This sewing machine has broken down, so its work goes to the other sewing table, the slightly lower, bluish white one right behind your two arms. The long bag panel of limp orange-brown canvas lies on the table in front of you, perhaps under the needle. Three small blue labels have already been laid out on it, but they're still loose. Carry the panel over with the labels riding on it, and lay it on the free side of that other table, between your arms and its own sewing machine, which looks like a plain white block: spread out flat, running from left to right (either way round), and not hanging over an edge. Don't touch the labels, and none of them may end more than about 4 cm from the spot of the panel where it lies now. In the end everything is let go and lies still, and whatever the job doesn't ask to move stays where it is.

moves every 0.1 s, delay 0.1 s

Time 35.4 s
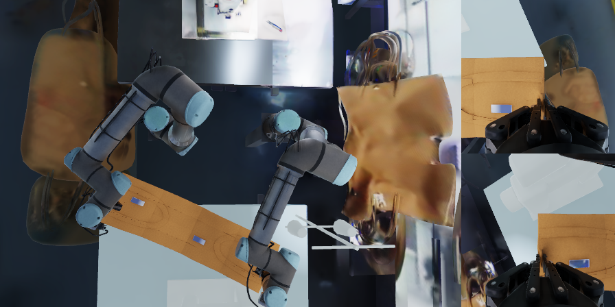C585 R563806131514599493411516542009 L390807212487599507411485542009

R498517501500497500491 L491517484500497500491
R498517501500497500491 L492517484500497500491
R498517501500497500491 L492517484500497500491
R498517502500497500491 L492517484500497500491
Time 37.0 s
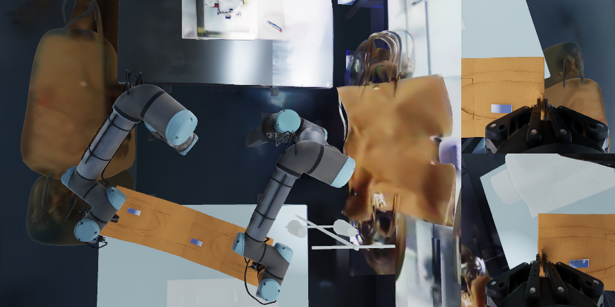C585 R562822132515599494407516533009 L382822195486599506407485533009

R500517503500496500491 L493516482500497500491
R500517503500496500491 L493516482500497500491
R500517504500497500491 L494516482500497501491
R500517504500497500491 L494516482500497501491
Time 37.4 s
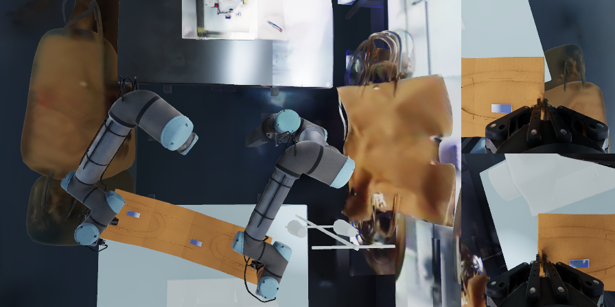C585 R562825133515599494406516530009 L380826191486599506406485530009

R499517504501497500491 L494516481500496501491
R499518504501497500491 L493515481500496500491
R499517504501497500491 L493515482500496500491
R499517504500496500491 L494515482500496500491
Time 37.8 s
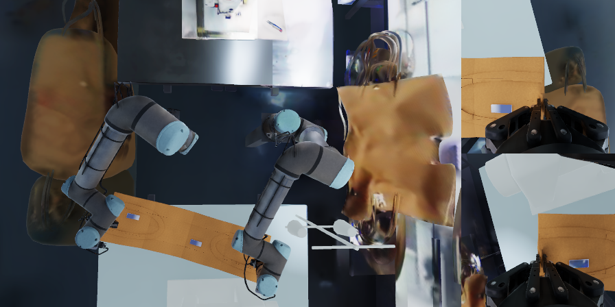C585 R562829134515599495405516528009 L379830187485599505405485528009

R499517505500496500491 L494516482500497500491
R499517505500496500491 L495516481500497500491
R500517505500496500491 L495516481500497500491
R500518505500496500491 L495516481500496500491
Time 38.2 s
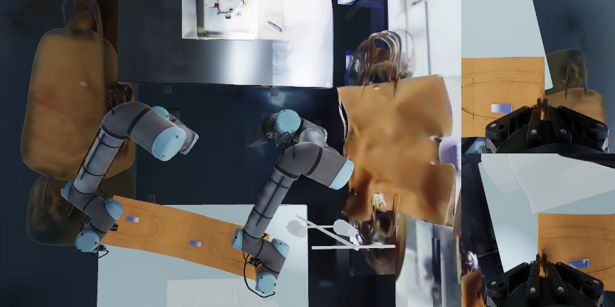C585 R562833135516599495404516525009 L377834183485599505404485525009

R500518506500497500491 L495516481500496500491
R500518506500497500491 L495516481500496500491
R499517506500497500491 L495515481500496500491
R499517506500496500491 L495515481500496500491
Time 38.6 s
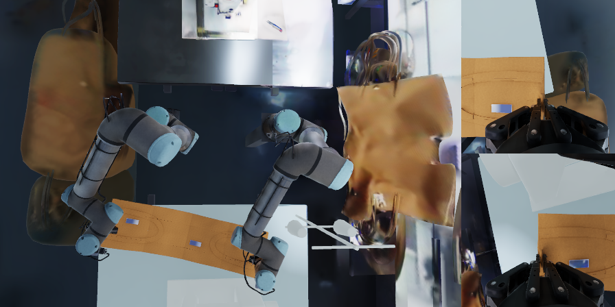C585 R562837136516599496404516522009 L376838178485599504404485522009

R499517506500496500491 L495515481500496500491
R499517506500496500491 L495516481500496500491
R499517506500496500491 L495516481500496500491
R499517506500496500491 L495516481500497500491
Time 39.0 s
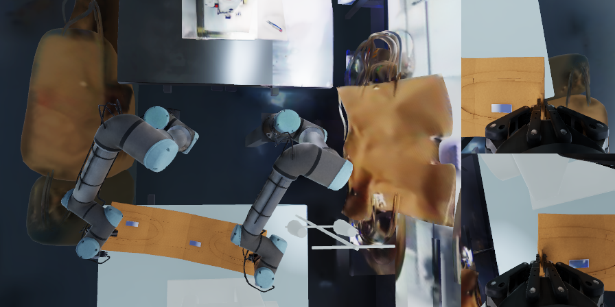C585 R562840137516599496403517519009 L375841174485599504403485519009

R499517507500496500491 L495516481500497500491
R499517507500496500491 L496516481500497500491
R499517507501497500491 L496516481500496501491
R499517507501497500491 L496516481500496501491
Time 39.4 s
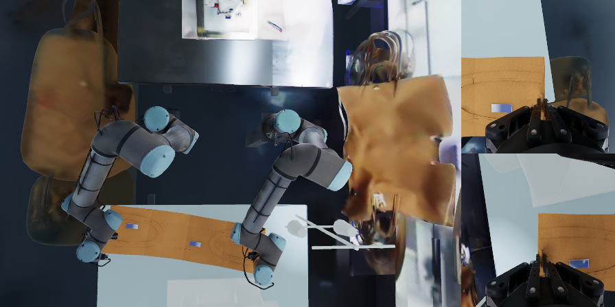C585 R562844138516599496403517515009 L374845169485599503402485516009

R499517507501496500491 L496516481500496501491
R499518508500496501491 L496515481500496500491
R498518508500496501491 L496515481500496500491
R498518508500496501491 L496516481500496500491
